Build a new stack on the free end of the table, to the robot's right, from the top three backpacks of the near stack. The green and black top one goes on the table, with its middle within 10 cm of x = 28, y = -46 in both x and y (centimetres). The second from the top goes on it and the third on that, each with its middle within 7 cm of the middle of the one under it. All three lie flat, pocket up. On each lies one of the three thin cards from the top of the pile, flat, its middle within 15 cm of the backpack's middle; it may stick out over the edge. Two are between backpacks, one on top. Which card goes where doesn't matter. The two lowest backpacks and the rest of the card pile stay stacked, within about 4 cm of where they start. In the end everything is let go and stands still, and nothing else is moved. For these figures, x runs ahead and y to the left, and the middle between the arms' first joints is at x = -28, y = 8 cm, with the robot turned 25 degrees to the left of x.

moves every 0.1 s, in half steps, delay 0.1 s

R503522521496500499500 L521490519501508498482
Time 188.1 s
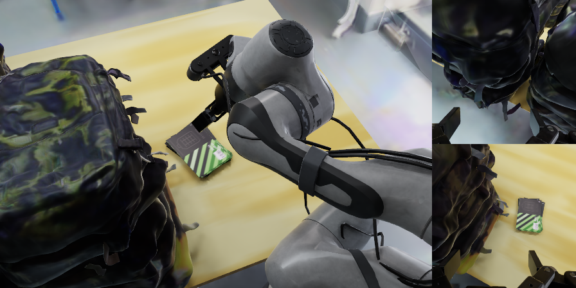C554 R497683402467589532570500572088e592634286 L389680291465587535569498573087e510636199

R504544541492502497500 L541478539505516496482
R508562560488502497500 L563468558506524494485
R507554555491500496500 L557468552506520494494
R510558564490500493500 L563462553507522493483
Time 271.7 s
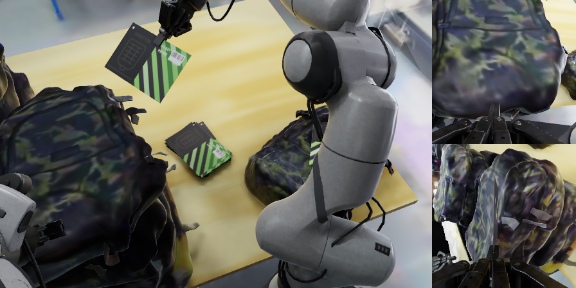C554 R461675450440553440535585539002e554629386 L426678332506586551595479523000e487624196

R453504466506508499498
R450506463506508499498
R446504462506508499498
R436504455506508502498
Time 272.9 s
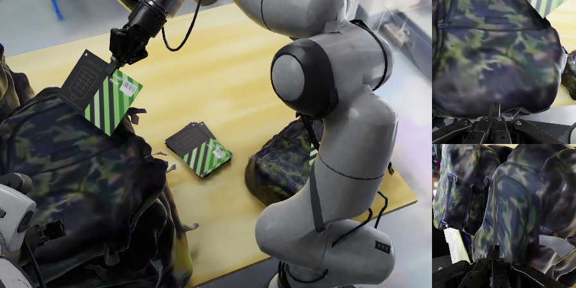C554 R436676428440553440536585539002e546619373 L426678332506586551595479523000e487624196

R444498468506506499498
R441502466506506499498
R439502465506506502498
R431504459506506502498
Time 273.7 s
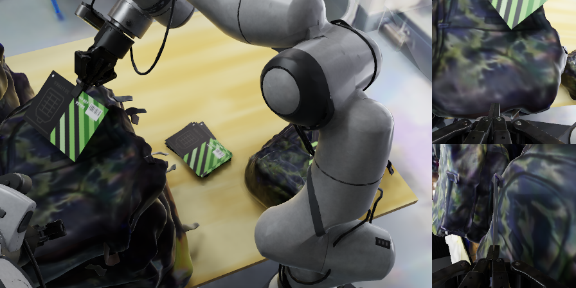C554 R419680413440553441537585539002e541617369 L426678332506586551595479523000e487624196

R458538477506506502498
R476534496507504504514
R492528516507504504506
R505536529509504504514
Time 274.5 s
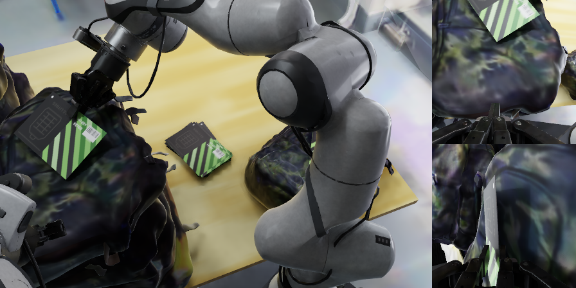C554 R417693410440557444542582539018e540617369 L426678332506586551595479523000e487624196

R518516545514496500500
R528500559512498503500
R534488568511498505500
R518470581516496498500
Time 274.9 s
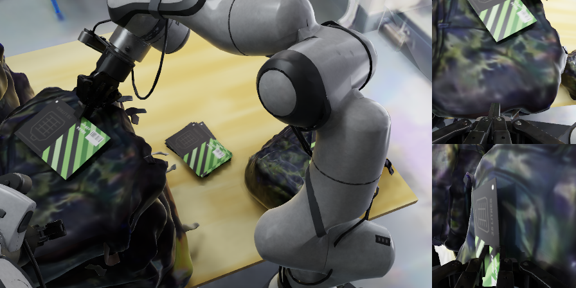C554 R421695415440559446544580540018e540617369 L426678332506586551595479523000e487624196

R500456591523492491500
R481448591526492486500
R457456587524502482500
R443472582521510478500
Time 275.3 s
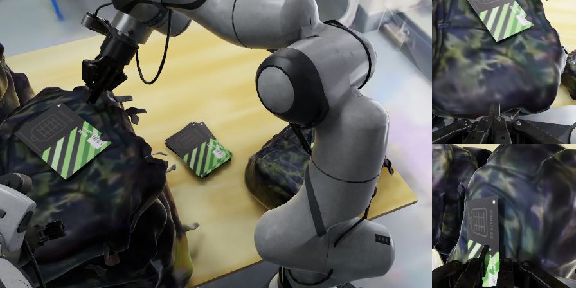C554 R421690425445569453549572549018e538619371 L426678332506586551595479523000e487624196

R435492581520522477491
R426506588520530477491
R417514589520536477493
R412518593520538477500
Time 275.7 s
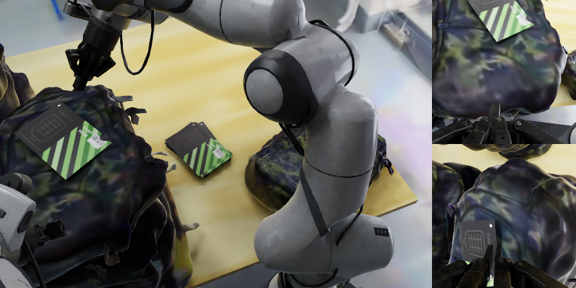C554 R414690433451580466564560548008e533621373 L426678332506586551595479523000e487624196

R431512576515528484500
R432510575516526487492
R439512575515526488491
R441512576515526488493
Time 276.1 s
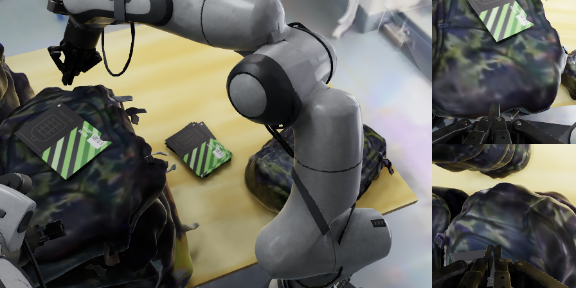C554 R406692440456587479577549541000e526624375 L426678332506586551595479523000e487624196

R449510562512518493500
R453510557509514494500
R457510555509514494500
R459510555509514494500
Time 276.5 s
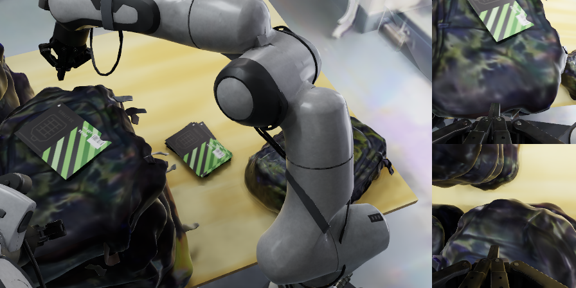C554 R401693445459590487583543536000e522627377 L426678332506586551595479523000e487624196

R464510548509512494500
R466510545508508496500
R470510542508508496500
R471510541506508494500
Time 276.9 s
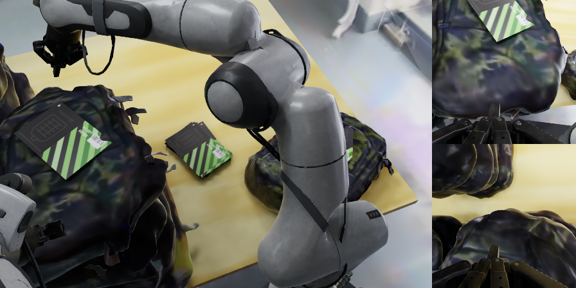C554 R397693448460591491585540533000e518630378 L426678332506586551595479523000e487624196

R472512539506508494500
R478512533505506496500
R483512530
R488510526
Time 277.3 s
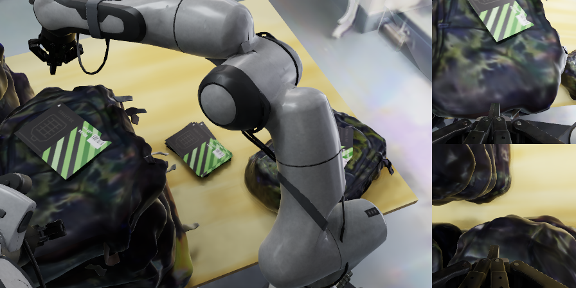C554 R395694450461592494587538530000e516632378 L426678332506586551595479523000e487624196

R491510525
R492510523
R492510523
R491508521
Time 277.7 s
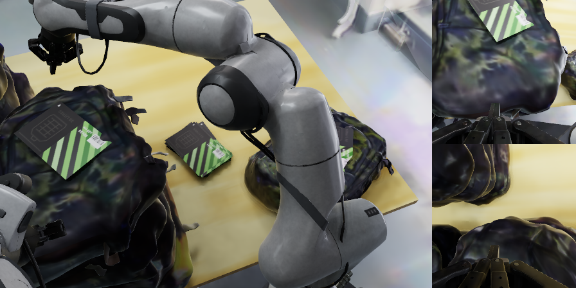C554 R395695451462592495588537530000e515633379 L426678332506586551595479523000e487624196

R492502516
R493496510
R497492505
R500492500
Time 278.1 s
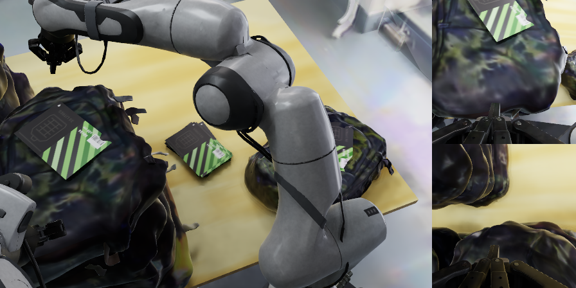C554 R394696453462592495588537531000e513635381 L426678332506586551595479523000e487624196

R501494498
R502498497
R504500498
R504502498
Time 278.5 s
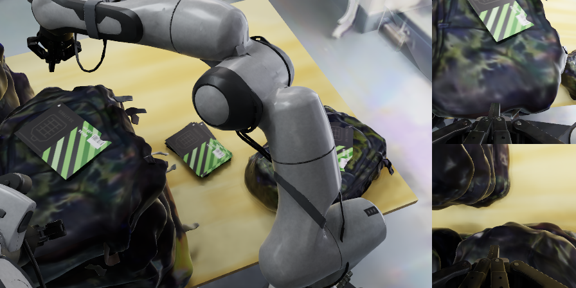C554 R393695453462592495588537531000e513636381 L426678332506586551595479523000e487624196

R504502498
R504502498
R504502498
R504502498
R504502498
R504502498
R504502498
R504502498
R504500498
R504498498
R503498499
R503496499
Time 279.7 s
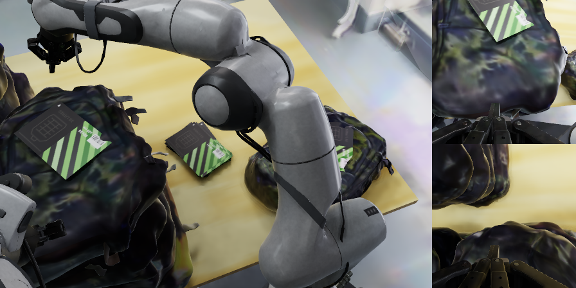C554 R394695453462593495588537531000e513636381 L426678332506586551595479523000e487624196

R503496499
R502510501498498499500 L502530501
R501526503497498498500 L503560502
R501530503 L502562504502498501500
R498538503494496498500 L503576509
